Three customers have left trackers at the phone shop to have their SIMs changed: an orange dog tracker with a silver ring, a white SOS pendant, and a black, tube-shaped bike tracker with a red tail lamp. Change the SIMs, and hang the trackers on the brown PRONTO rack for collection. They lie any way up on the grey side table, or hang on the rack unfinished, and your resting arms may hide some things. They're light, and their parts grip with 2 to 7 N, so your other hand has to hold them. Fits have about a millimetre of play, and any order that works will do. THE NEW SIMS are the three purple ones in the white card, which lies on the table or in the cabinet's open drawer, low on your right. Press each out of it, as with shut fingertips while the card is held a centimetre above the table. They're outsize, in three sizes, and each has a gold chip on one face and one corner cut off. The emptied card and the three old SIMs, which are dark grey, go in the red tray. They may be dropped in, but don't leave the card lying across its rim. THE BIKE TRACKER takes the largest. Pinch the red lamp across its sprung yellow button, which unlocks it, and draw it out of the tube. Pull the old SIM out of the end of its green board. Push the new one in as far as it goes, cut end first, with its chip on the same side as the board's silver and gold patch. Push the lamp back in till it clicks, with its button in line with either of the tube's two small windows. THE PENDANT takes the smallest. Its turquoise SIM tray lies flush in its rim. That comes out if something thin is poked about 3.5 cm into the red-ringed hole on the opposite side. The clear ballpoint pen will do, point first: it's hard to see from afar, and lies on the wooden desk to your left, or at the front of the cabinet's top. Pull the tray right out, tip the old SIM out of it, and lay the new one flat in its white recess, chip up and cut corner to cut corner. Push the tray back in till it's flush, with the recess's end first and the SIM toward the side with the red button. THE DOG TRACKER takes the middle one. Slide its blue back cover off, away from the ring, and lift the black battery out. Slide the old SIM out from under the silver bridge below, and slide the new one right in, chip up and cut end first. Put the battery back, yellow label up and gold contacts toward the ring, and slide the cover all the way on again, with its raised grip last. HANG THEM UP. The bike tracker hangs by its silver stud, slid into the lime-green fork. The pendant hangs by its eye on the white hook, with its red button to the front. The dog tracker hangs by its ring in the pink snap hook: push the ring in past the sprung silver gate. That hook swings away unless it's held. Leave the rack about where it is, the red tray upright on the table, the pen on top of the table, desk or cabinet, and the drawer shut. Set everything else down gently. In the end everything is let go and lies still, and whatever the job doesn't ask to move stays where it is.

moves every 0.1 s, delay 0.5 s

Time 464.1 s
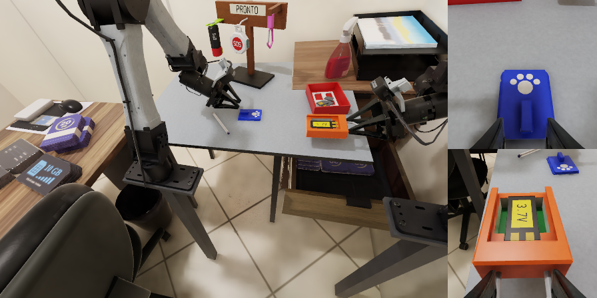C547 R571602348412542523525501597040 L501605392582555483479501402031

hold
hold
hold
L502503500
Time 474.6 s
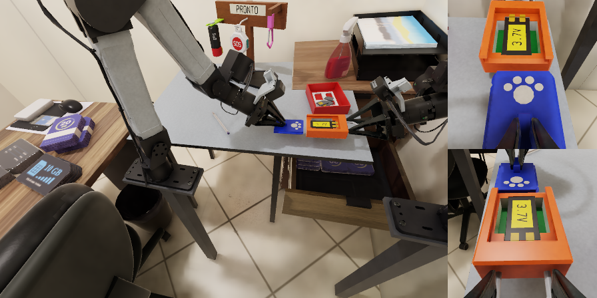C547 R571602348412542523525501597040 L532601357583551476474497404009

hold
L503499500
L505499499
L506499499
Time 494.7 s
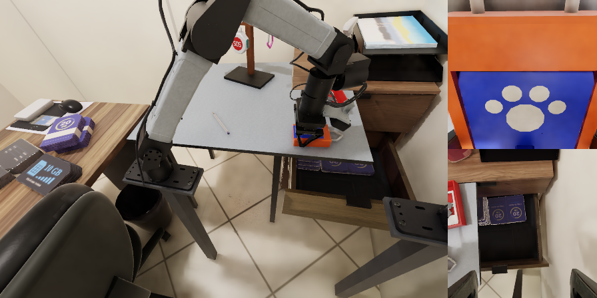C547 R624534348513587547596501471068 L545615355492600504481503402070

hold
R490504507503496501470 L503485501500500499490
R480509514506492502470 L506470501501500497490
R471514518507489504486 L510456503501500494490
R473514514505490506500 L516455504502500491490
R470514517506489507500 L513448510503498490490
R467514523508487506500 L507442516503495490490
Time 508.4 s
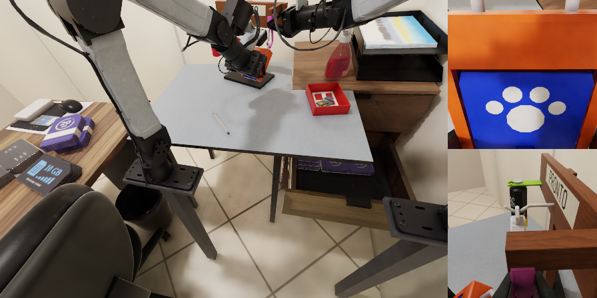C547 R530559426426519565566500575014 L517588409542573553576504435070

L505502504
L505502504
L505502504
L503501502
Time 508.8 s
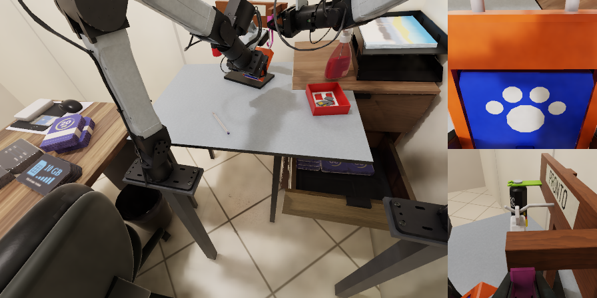C547 R530559426426519565566500575014 L518589411542574553576504435070

L502500501
L502499501
hold
hold
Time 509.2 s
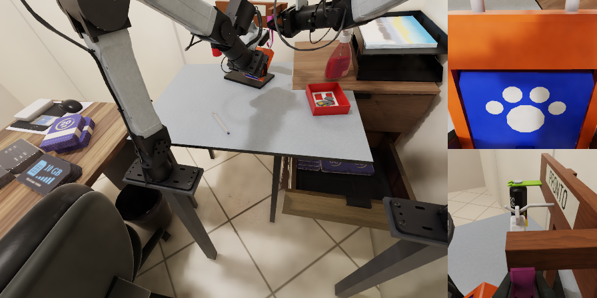C547 R530559426426519565566500575014 L518589411542574553576504435070

hold
hold
L502502501
L503504502
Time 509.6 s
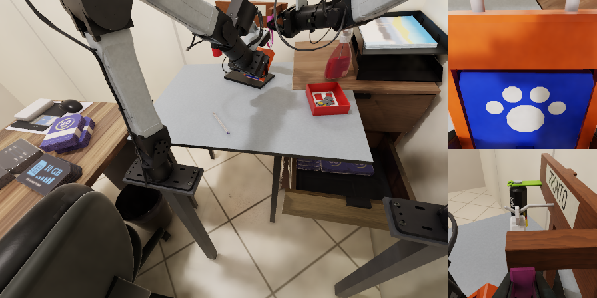C547 R530559426426519565566500575014 L519589412542574553576504435070

L502508502
L501510501
L500509499
L498510498
L498512497
L497512496
L496513496
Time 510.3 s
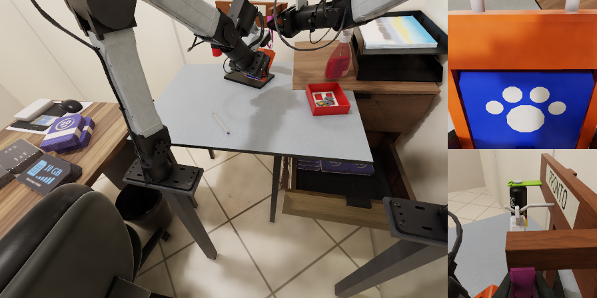C547 R530559426426519565566500575014 L520590413542573554576504435070

L497513497499500501490
L496513496
L494514493497500502490
L493514492497500502490
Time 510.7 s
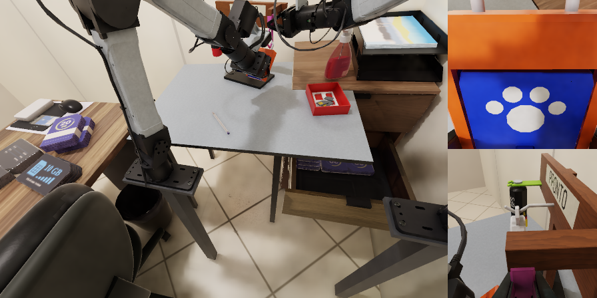C547 R530559426426519565566499575014 L521591414543572554576504435070

L493513492497500502490
L493513493497500502490
L493513493497500503490
L493513493497500503490
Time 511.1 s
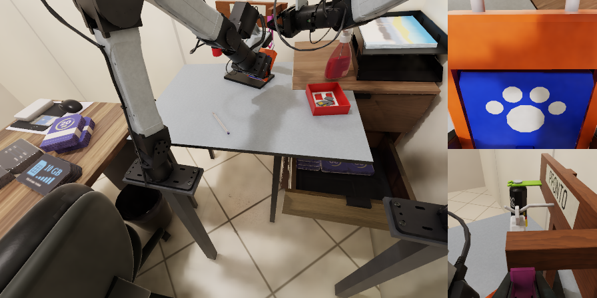C547 R530559426426519565566499575014 L522592415543571555576504435070

L493513493497500502490
L493512493498500502490
L495508495
L497503498
L498501499
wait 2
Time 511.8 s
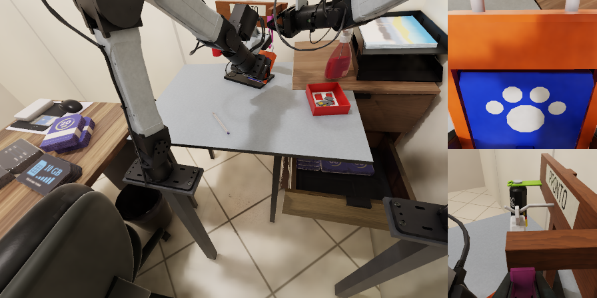C547 R530559426427519565566499575014 L521594414543572554576504435070

hold
R500501500499500499517
R500501500499500499517
R500499500500500500513
R499489502504499501500
R499487503504499501500
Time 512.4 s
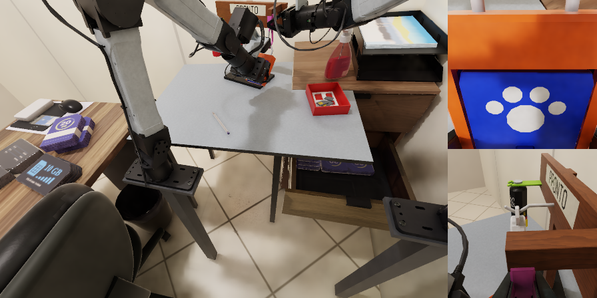C547 R530559426427519565566500575014 L520595413542573554576504435070

R499488502504499501500
R512486496504500501500 L504501505505500495490
R526484489503500501500 L508502509511500490490
R527486486 L508502508509500491490
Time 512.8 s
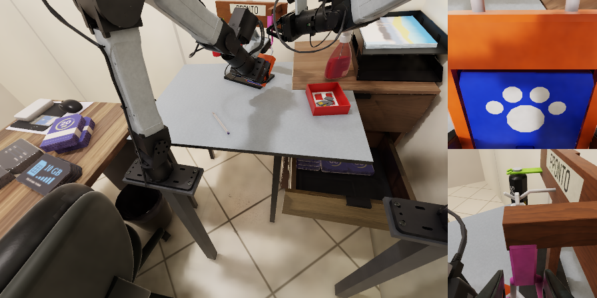C547 R531562425427523565567502574030 L520595413542573554576504435070

R529488485 L507510507508501493490
R528493482503500500500 L509515509510501491490
R524507480 L510517509511501491490
R520514482 L508519505508501493490
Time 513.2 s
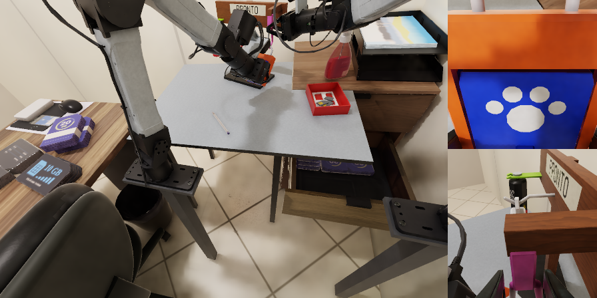C547 R531562424427522565567502575030 L521594414545568557576504435070

R517515485 L507516504506502495490
R514511489 L506512503504502497490
R508501496 L508510505506502495490
R503494501503499500500 L511509507509502492490
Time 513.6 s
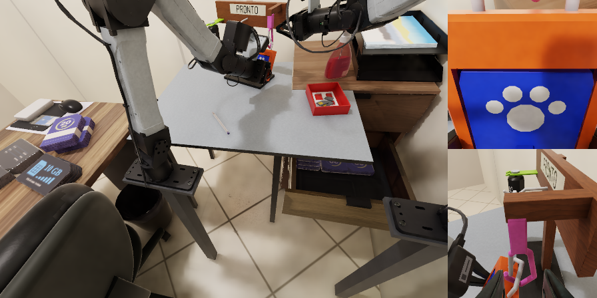C547 R538561420427521565567502574030 L524594419554551567577503436070

R501493503503499500500 L510512505508502494490
R501494502 L507517503505502496490
R502494503 L507514502504502497490
R503494503 L507513503505502496490
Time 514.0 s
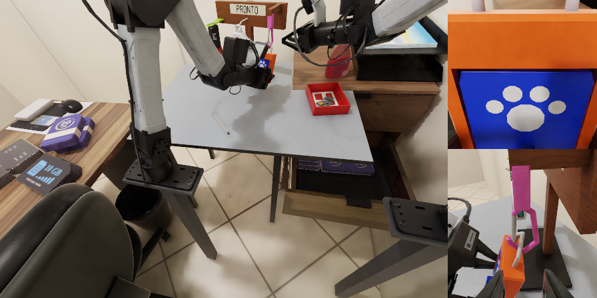C547 R541568415427522565567502574030 L525596421557540572577503437070

R503494503 L508512504505502496490
R502494503 L507511503504502497490
R502494502 L507507503
R502494502 L507503505
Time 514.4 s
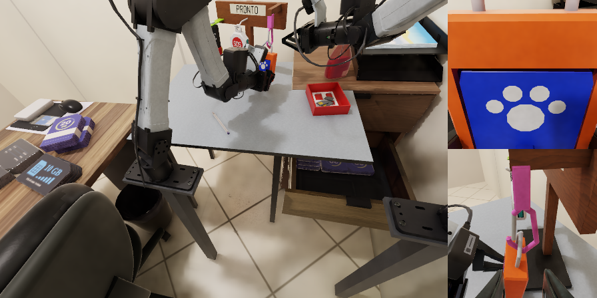C547 R541568415427522565567502574030 L527598423561527575577502437070

R502495502 L507503505
R502495503 L507503505
R503497502 L506503504
R503499502 L506503504
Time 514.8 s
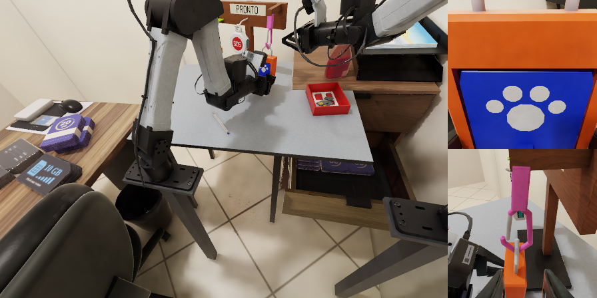C547 R541568415427522565567502574030 L528600423562520576577502436070

R502501501 L506503504
L505502503
L503502501
L501502500
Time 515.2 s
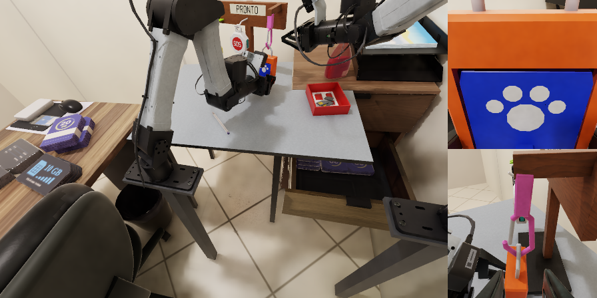C547 R541566416426520565566500575030 L528600423563519576577502436070

hold
hold
hold
hold
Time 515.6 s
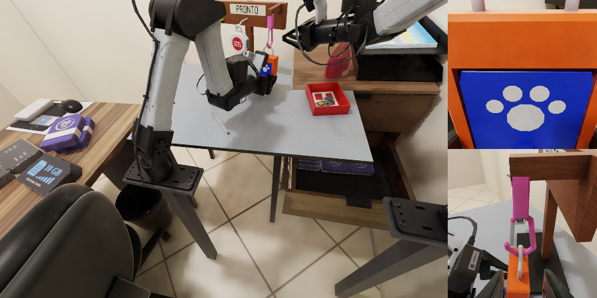C547 R541566416427520565566500575030 L529600425563519575577502436070

hold
L500500500500500500529
L500500500500500500529
L500500500500500500524
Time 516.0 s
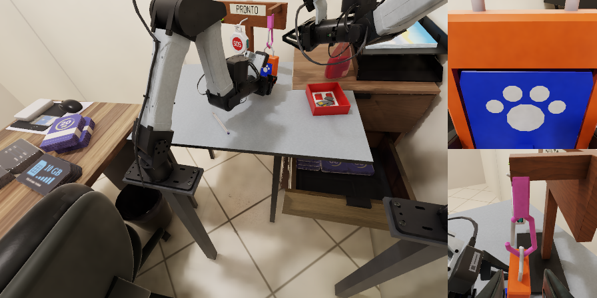C547 R541566416427520565566500575030 L530601425563519575576502435070

hold
hold
hold
hold
R511507491495506499490 L492495490
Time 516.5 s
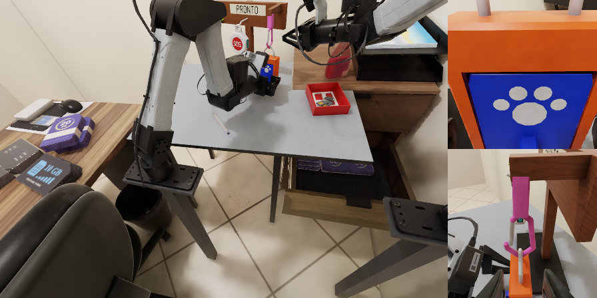C547 R541566416427520565566500575030 L530601425563519575576502435097

R522513483490511498490 L483491481
R524515480488512498495 L481490479
R529510475489514498500 L483483481
R531509471489515498500 L485481483503500498500
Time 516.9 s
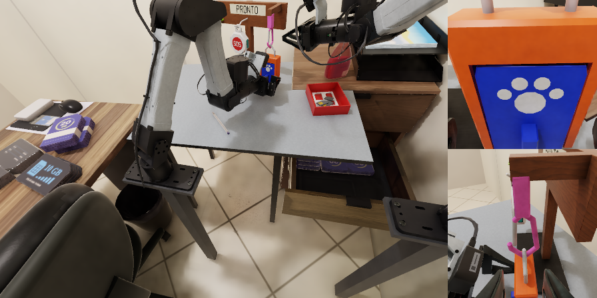C547 R541566416427520565566500575030 L530601425563519575576502435098

R532512469488515498500 L484485483
R533513469488515498500 L484490483
R534515467487515498500 L484490483501499499500
R533515467487515497500 L485491484500499500500
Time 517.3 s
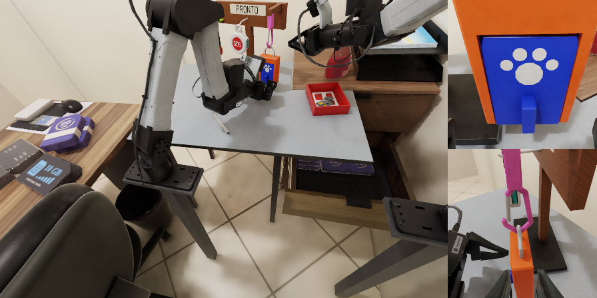C547 R546570412432528568571505570020 L526602420563521575576502435098

R533514466488515497500 L491491490
R533515466488516497500 L498491497
R533517466488516497500 L501493500
R533518465487516497500 L501493500
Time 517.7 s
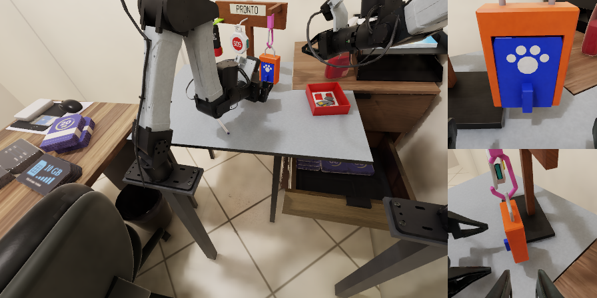C547 R556574402444540572581511557020 L521600414563520575576502435098

R534518464487516497500 L501493500
R532517467488514497500 L501493500
R531517467489514497500 L501493500
R532519465488515497500 L501493500
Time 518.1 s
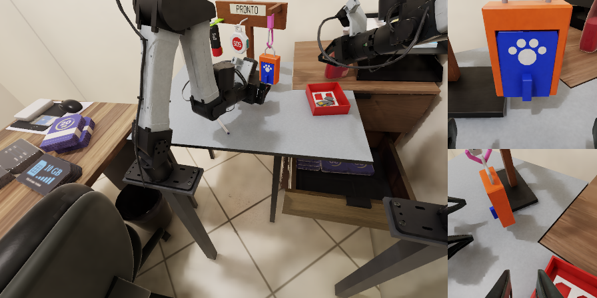C547 R565577394454550574588514545020 L519600412563521575576502435098

R529519465488514497500 L501493500
R530518466489514497500 L501493500
R531519464488515497500 L501495500
R530519465488514497500 L500497500
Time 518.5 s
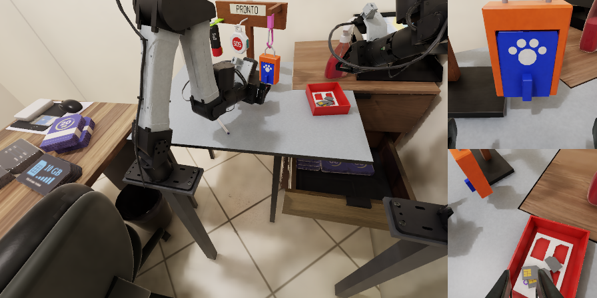C547 R574580384467561572594516530020 L519600412563521575576502435098

R530519465488514497500
R530520463488514497500
R528520464488513497500
R528520464488513496500
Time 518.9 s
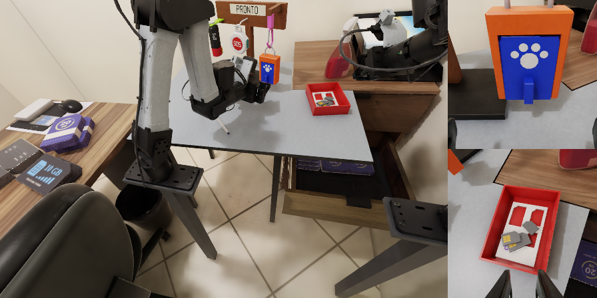C547 R583584375478570568598515516020 L519598413562520575577503436098

R529520462487514496500
R527521463487513496500
R528520463488513496500
R528521461487512496500
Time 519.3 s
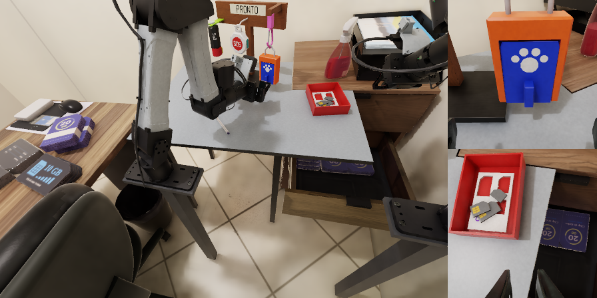C547 R593587365489579561599513500020 L519598413563519576577503436098

R526520462487511495500
R522525463486511496500
R520531462484512497500
R516532464485511498500
